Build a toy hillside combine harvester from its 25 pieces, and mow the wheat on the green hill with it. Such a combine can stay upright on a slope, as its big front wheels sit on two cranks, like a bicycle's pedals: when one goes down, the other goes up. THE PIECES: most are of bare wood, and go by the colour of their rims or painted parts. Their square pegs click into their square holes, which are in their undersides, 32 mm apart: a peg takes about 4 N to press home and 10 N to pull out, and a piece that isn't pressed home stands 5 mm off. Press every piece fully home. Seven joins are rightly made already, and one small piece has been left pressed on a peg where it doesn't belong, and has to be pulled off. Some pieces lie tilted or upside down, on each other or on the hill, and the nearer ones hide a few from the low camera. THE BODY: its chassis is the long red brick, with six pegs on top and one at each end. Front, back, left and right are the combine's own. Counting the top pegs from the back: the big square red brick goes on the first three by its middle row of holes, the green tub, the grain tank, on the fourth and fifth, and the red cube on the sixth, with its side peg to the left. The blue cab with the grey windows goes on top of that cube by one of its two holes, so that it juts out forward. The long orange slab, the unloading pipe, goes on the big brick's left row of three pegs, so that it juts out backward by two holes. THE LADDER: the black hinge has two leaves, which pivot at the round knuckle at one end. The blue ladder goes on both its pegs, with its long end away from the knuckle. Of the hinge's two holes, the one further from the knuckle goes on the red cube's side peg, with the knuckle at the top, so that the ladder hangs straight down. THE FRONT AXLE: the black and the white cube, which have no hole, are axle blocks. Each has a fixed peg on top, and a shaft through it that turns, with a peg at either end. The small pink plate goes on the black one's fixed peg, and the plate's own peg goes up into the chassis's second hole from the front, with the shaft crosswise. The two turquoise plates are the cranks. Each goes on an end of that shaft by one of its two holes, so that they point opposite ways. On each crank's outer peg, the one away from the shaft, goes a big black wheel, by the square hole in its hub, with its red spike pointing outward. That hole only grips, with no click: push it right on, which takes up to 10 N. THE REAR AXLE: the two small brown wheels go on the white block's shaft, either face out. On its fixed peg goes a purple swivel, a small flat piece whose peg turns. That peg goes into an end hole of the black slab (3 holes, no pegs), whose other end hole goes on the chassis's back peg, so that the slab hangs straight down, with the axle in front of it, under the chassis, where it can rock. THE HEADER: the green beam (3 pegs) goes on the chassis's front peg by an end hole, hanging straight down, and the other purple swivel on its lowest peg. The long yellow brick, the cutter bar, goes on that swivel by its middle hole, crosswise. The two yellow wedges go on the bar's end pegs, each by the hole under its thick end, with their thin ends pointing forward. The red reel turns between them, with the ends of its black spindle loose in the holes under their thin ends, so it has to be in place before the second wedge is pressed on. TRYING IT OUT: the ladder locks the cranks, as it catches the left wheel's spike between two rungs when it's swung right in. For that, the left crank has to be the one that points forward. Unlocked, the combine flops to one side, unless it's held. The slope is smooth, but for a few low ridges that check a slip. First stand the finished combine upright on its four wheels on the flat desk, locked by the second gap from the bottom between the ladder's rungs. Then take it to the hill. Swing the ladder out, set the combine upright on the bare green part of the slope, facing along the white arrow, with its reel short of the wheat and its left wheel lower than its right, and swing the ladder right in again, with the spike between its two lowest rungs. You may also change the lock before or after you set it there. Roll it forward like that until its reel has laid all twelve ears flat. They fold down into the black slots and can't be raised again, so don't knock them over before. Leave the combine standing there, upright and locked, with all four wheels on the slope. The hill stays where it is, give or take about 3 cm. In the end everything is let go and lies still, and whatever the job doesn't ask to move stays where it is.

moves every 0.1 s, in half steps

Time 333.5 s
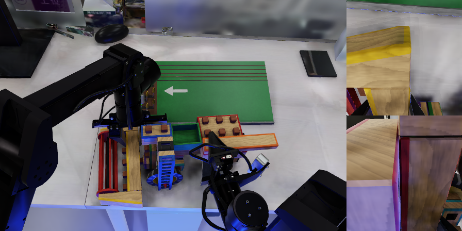C556 R526650340474498596499600502079 L482672348502598482599500512031

hold
L502498502
R500500500 L504498502
R494500498500498500490 L510498503502500502490
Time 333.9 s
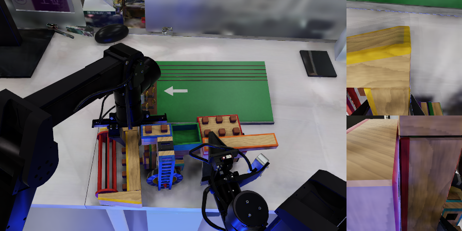C556 R526650340474498596499600502079 L482672348501598482599501512031

R490498497500496502490 L514498505502500504490
R490496497 L518498505504502498490
R486496495502494504490 L522498504503504492490
R486496495502494504490 L522498504503504490490
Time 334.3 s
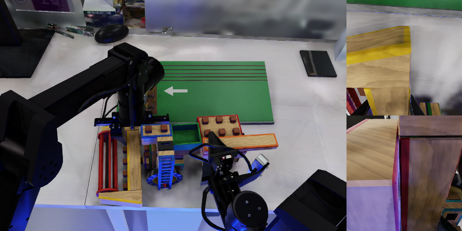C556 R526650340474498597499600502079 L482672349498598483599503510031

R484494495502492504490 L526498506503502486490
R480492495500490506490 L530498506505500482490
R478490494502488506490 L532498506505494480490
R474490494502488506490 L535496508505490482490
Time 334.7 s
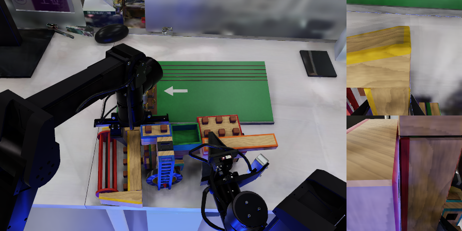C556 R526650340474498597499600502079 L483672349501599483599501511031

R471488492503486508490 L537494508505490486490
R467486492503484508490 L539494509505492490490
R465486490503482510490 L545494511505498490490
R461484489503480510490 L549496509505504488490
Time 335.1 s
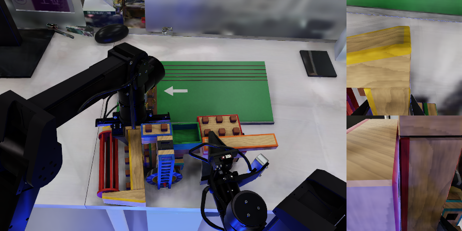C556 R526650340475498597499600502079 L483672349500599484599502513031

R457484487505478510490 L549496507505506482490
R455482485505476512490 L553496508504506476490
R451480485505474512490 L555496508506502472490
R449478483505474514490 L557496508506496468490
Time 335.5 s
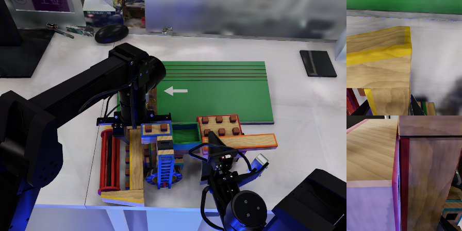C556 R526650340475498597499600502079 L484672349501599485600500510031

R445478482505472514490 L557494510506492470490
R443476482505470516490 L559492512506488472490
R440474480505468516490 L563492514506490476490
R437474480505468516490 L567494515507492479490
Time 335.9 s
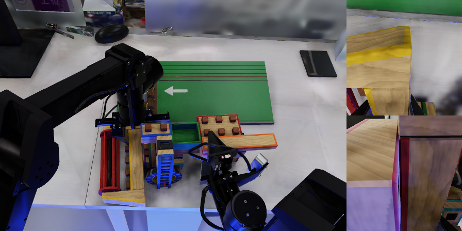C556 R526650340475498597499600502079 L484672350502599485599500512031

R434472478507466518490 L573494515506496478490
R430470477507464518490 L579494513506500474490
R426468473507460520490 L583494510508502467490
R422468471507458520490 L585492508508504463490
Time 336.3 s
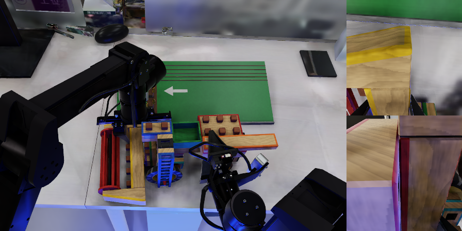C556 R526650341476498597499600502079 L484672351500599486599501511031

R500500500500500500490 L500500500500500500490
L500500500500500500490
R494498498 L506500502
R496498498 L508502503
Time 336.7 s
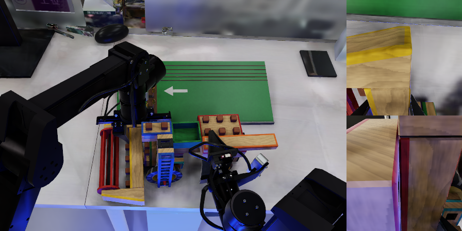C556 R526650341476498597499600502079 L484672351500599486599501511031

R500498500 L504502502
R504498500 L500502502
hold
hold
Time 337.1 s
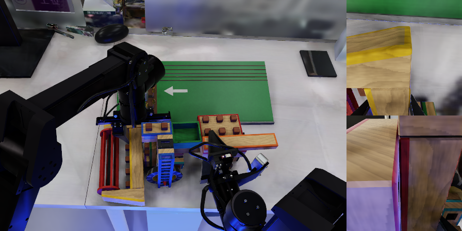C556 R526650340475497597499600502079 L484672350501599485599501511031

L502500504
L502500504
L500500504
L500500504
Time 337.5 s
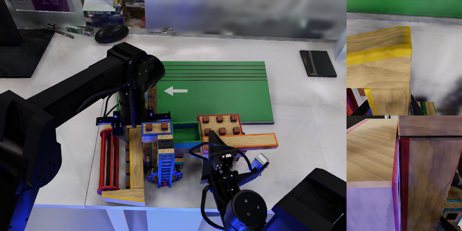C556 R526650340475497597499600502079 L484672350501599485599500511031

L500500504
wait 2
L500500502502500500514
L500500502502500500509
L500500502500500500507
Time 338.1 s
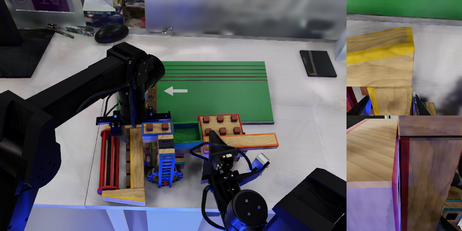C556 R526650340475497597499600502079 L484671350501599487599500511040

hold
hold
L500504498
R498498502 L498488502
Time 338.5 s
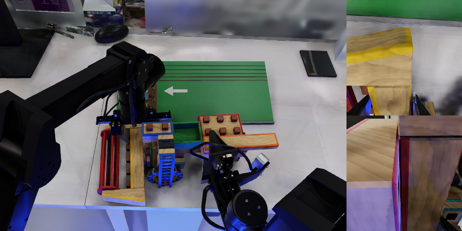C556 R526650340475497597499600502079 L484671351502599487599500511040

L500472506
L490452507500502500500
L478442505
L454436505502506500505
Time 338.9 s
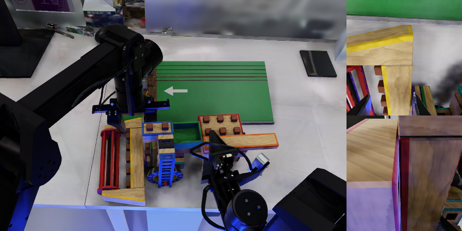C556 R526650341475498597498600502079 L482661353502599488599499510041

L436434506504510498505
R498498500500500500514 L432424499514520497505
R498498500500500500509 L435416492522528496500
R500500500500500500507 L482412477538540495500
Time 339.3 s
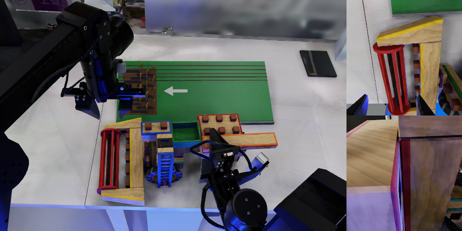C556 R526649341475497597496600502086 L469647352503600497600497498046

R502506498 L522414466550548495500
R502506498 L557418454558550492500
R500506498 L567422449561548490500
R500504500 L566428443563544486500
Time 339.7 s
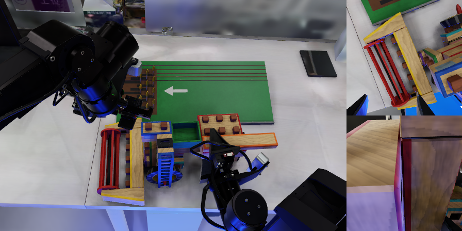C556 R526649341475497597496600503086 L478631339513595530594498466046

R500504500 L568428437563540482500
R500506500 L563436429561536478500
R500504500 L557446426560532474500
L547466429554524472500
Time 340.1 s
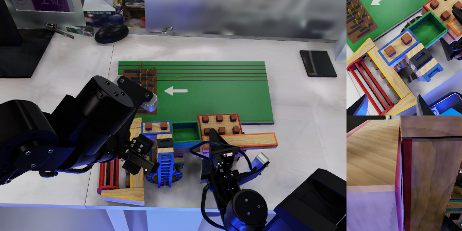C556 R526650341475497597497600502086 L488622322535575556583503444046

L544480433550516469500
L538508441540504471500
L534528448534496472500
L525560456528484476500
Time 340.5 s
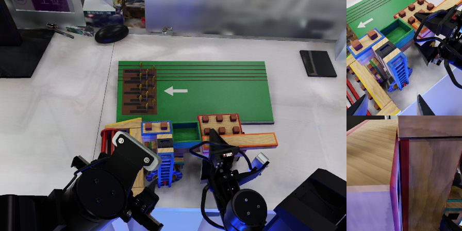C556 R526650341475497597498600502086 L494629309547555569580507440046

L517578461524476476500
L509580479520474477500
L506576494518474477500
L516554525515480479500
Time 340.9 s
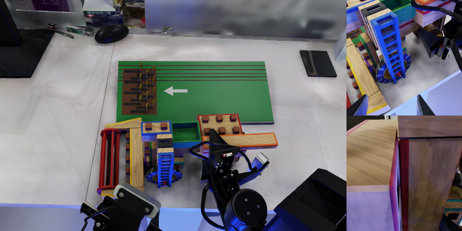C556 R526650341475497597498600502086 L495647305541542581587507452046

L525538548509488483500
L528516560507496485500
L528510556505502490500
L520500533504504494500
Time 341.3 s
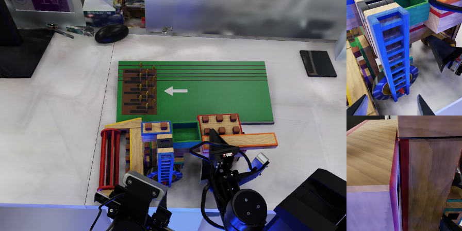C556 R526650341475497597498600502087 L498653315539537584590504457046

L515496509504504496500
L510492501
L508494501
L506496500
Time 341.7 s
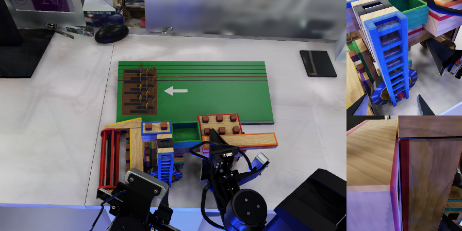C556 R526650341475497597498600502087 L499652316540536584590504456046

L506496500
L504496500
hold
hold
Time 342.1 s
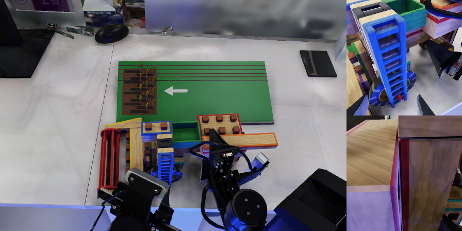C556 R526650341475497597498600502087 L499652316541536584589503455046

hold
R503502490
R507502479
R506498474500500500500
R506494472500502500500
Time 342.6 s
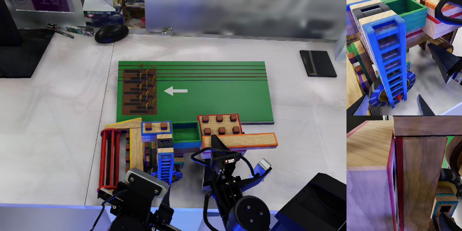C556 R527651337475499597499600501087 L499652316541535584589503455046

R506496472
R508498473498502500500
R508496473
R506498474496500500500
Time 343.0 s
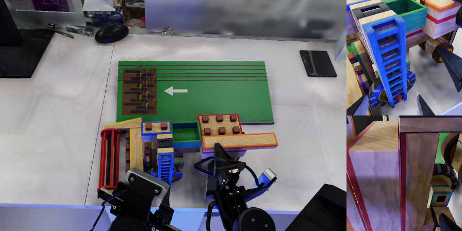C556 R528650331476500597500600500087 L499652316541535584589503455046

R506498474
R508500473494500500500
R505502484
R502504496
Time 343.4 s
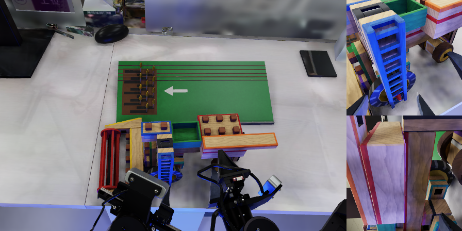C556 R530649327476502597500600498087 L499652316541535584589503455046

R500504500
R500502500
hold
R495502510502500502500 L505504512498500498500
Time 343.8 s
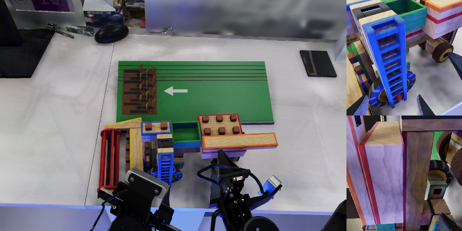C556 R530650327476503597500600497087 L500652316541536584589503455046

R492502523506500504500 L510506525494500496500
R490500531506500504500 L514510533
R490496533 L516512531
R490500531 L514512527
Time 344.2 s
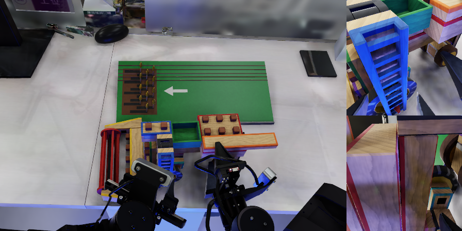C556 R528650333477500597498600500087 L502655321541538583589501455046

R490506529 L512506525
R492506525 L509504519
R492504523502498498500 L507504516
R491502519 L505502510
